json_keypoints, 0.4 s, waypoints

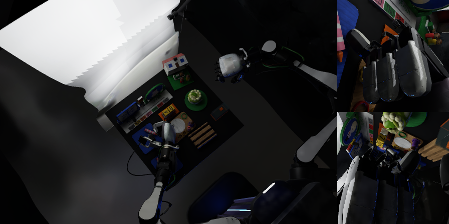R 407 -290 161, -43 44 -79, -71 -70 0, 25, tips 40 97 67, 43 46 72, 23 74 5, 38 72 -9, 49 71 -26. L 485 106 20, 37 17 -91, 42 -91 1, 22, tips 34 -97 74, 34 -47 75, 17 -76 7, 31 -76 -4, 42 -79 -24. Camera 215 248 1392, 21 -19 -96, -68 -74 0
{"right": {"points": [458.9, -342.5, 255.6, 422.9, -274.1, 161.1, 390.7, -305.9, 161.1], "thumb": [40.5, 96.6, 67.0], "index": [43.1, 45.6, 72.5], "middle": [23.1, 74.3, 4.5], "ring": [38.1, 71.8, -9.5], "little": [49.4, 70.5, -26.0]}, "left": {"points": [440.7, 86.1, 129.8, 494.2, 87.0, 20.4, 476.6, 125.2, 20.2], "thumb": [34.1, -96.9, 73.6], "index": [34.5, -47.4, 74.8], "middle": [17.2, -76.4, 7.4], "ring": [31.0, -75.6, -3.7], "little": [42.3, -79.5, -24.2]}}

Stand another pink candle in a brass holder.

{"right": {"points": [458.9, -342.3, 255.6, 423.9, -272.9, 161.1, 389.6, -306.8, 161.1], "thumb": [40.5, 96.2, 66.9], "index": [43.1, 45.8, 72.4]}, "left": {"points": [439.9, 85.5, 126.3, 489.7, 95.7, 17.1, 481.5, 113.9, 16.9], "thumb": [34.5, -91.3, 71.9], "index": [34.5, -51.9, 73.1]}}
